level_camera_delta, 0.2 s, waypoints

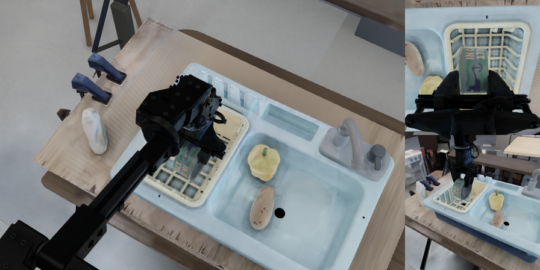R -13 685 332, -1 100 0, -85 -1 52, 35. Camera 840, 0 89 46, 100 0 0

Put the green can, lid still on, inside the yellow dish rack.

R483541509499498501493
